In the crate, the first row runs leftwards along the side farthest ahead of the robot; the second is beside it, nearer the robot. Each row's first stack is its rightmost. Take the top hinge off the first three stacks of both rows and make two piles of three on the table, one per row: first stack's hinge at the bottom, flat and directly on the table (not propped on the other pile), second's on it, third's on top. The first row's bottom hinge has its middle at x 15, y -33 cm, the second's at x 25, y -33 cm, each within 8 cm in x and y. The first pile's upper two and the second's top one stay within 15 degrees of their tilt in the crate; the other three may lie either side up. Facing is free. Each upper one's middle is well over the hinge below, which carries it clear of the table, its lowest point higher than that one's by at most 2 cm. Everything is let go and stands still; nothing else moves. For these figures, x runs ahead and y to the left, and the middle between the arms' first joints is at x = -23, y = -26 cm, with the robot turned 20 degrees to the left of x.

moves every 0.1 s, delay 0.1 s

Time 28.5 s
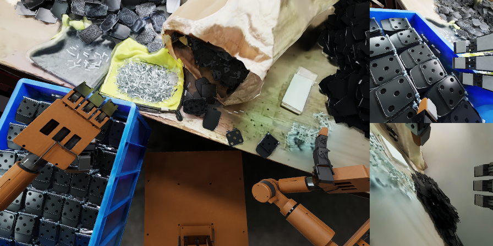C580 R623632266500538593400499500114e621628176 L424636271454589503485488598067e335551200

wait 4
L500498500
L500495500
L501490500
L501487500
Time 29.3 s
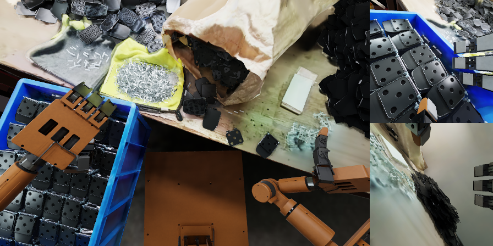C580 R623632266500538593400499500114e621628176 L423635270454589503484489598067e335550198

L500477500503502496500
L500469500506503492500
L498468502508503492500
L499471502507503492500
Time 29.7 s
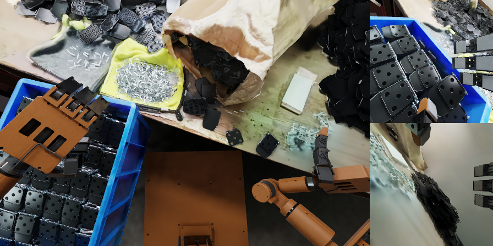C580 R623632266500538593400499500114e621628176 L424624271463592509486484598067e334544192

L499483501504502496500
L499494501
hold
hold
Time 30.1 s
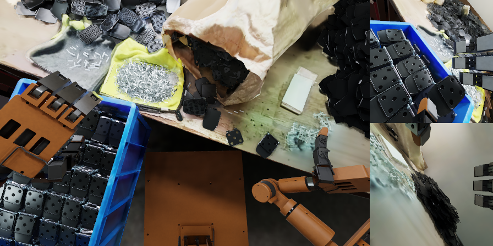C580 R623632266500538593400499500114e621628176 L423619271466593514487481597067e334542188

hold
L515501500500503501500
L528501501499506502500
L543501500498510501500
L551501501498512502500
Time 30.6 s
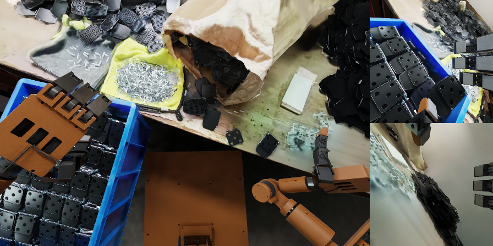C580 R623632266500538593400499500114e621628176 L433620272465592515495482598067e335546197

L560502501498514502500
L566502501498515502500
L568504498498514502500
L568506496497512502500e535539550
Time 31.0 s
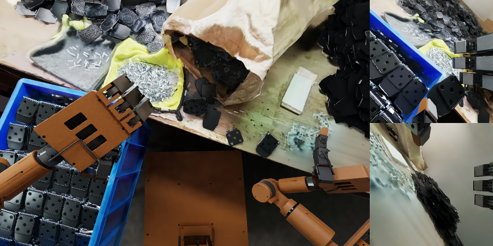C580 R623632266500538593400499500114e621628176 L459620273465591522516483597067e344557217

L568508492496510502500e544536552
L568510489495508501500
L567513486495506502500
L565513486496504502500
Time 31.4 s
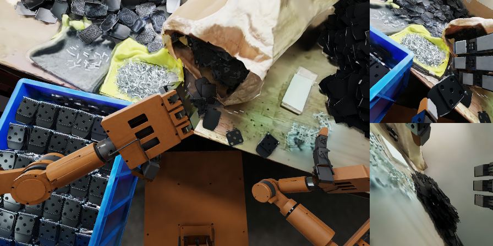C580 R623632266500538593400499500114e621628176 L487625270464591522528489595067e364569239

L564515482496502502500e569523535
L563516481497501503500e571527524
L564518479496501502500
L563517480496501502500
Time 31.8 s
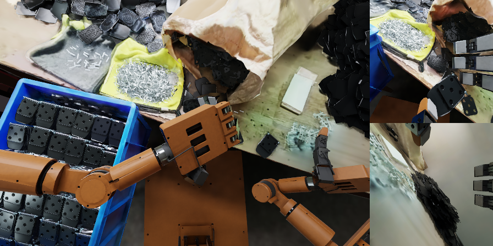C580 R623632266500538593400499500114e621628176 L510631265461590519531493595067e388576252

L563516481497500502500
L563516480497500502500
L564515481497500501500
L564513482498499501500
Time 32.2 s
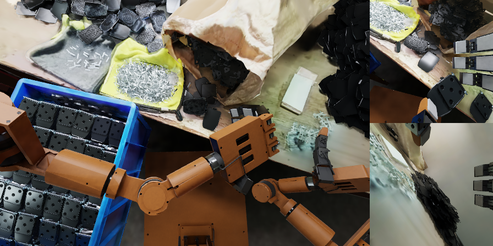C580 R623632266500538593400499500114e621628176 L540639258458590515531498595067e420585251

L561511485e560522472
L560510487499498500500e554524465
L547513498
L537514508
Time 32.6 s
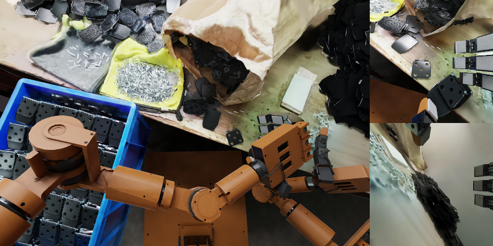C580 R623632266500538593400499500114e621628176 L564644254458590512529501596067e441594240

L521516511
L511518503e507531461
L505512501e503519474
L501509498
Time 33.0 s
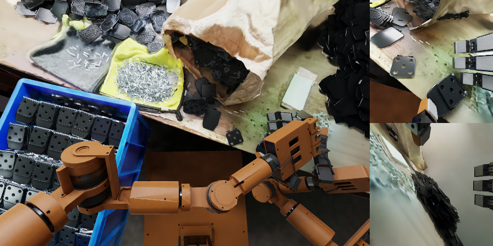C580 R623632266500538593400499500114e621628176 L569650259457589514529499596067e447603229

L500503499500500500525
L500501500500499500525
L500501500500499500509
hold
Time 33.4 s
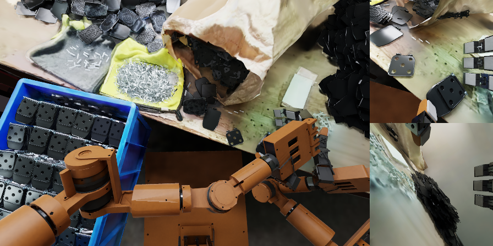C580 R623632266500538593400499500114e621628176 L569650259457589514528498596091e447604227

hold
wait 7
L498490498
L496480497
L481480497500501500500
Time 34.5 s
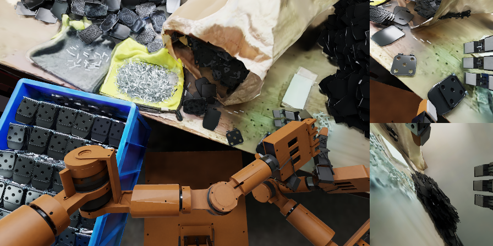C580 R623632266500538593400499500114e621628176 L568647258457589513527500596091e444604229

L467484498
L451492501500501500500
L442493503500502500500
L437492507501502500500
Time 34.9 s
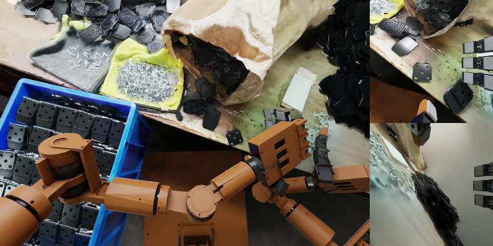C580 R623632266500538593400499500114e621628176 L554642256458590514530499596091e432603235

L436489510502501499500
L437487512503500499495e435481519
L438486514504500499495e435474516
L438484518505500498500
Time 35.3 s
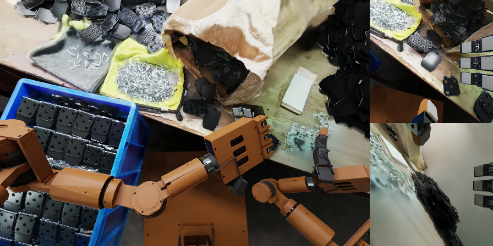C580 R623632266500538593400499500114e621628176 L524636260460590517531496595086e401597241

L438483518505500498500
L438485516504499498496e432473489
L438485515504498497495e432471481
L436486515506497498500
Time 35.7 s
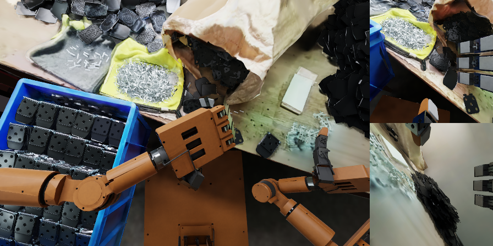C580 R623632266500538593400499500114e621628176 L502630265463591521530490595079e377589238

L436488512505496498500
L435491508504495497500
L434493505504494498500
L432495505507492499500e456438471
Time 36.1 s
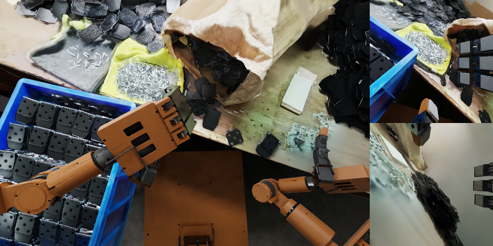C580 R623632266500538593400499500114e621628176 L472626267467592521522486597079e350575218

L433493507508491498500
L434495502506490497500
L434497499505489497500
L435499497504488497500
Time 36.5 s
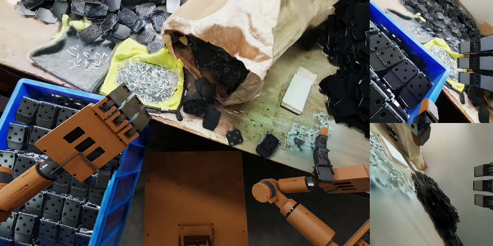C580 R623632266500538593400499500114e621628176 L445623267469592523506478597079e337555202

L436500497504488497500
L444500497503490497500
L451499497503491498500
L462499497503493498500
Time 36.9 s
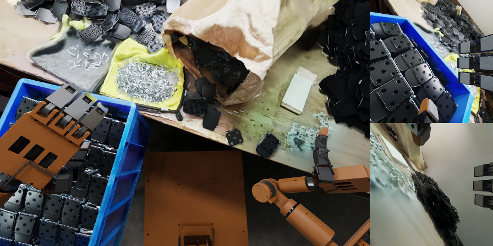C580 R623632266500538593400499500114e621628176 L421623266469592523489473596079e334544188

L469500497502495498500
L484500499
L495499500
L500500500
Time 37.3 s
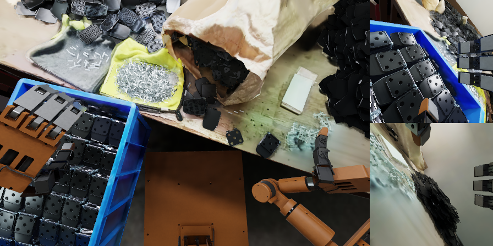C580 R623632266500538593400499500114e621628176 L413623266469592523484471594079e333541184

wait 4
L495506502
L488512503499500500500
L486517503
L487518504499500501500
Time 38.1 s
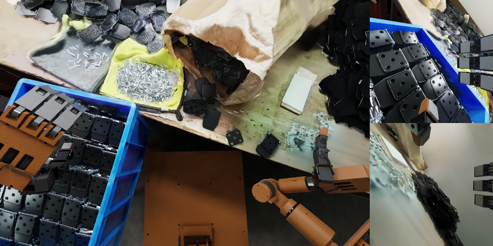C580 R623632266500538593400499500114e621628176 L409627267469593522484472595079e333542185

L493516502
L497514501
L500512500
L500510500
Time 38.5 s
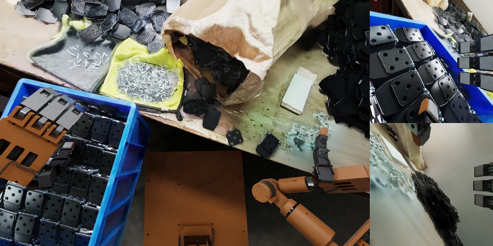C580 R623632266500538593400499500114e621628176 L407633267469593521485473595079e333544187

L500506498
L499503497
L497502494
L496501491
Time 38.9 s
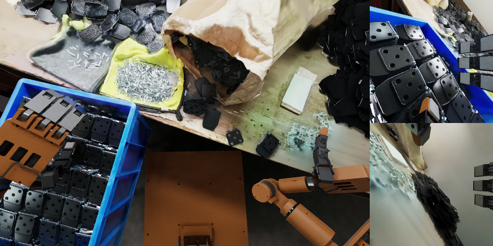C580 R623632266500538593400499500114e621628176 L407634266470593522484473595079e334546189

L496501490
L497500490
L497500490
L497500491
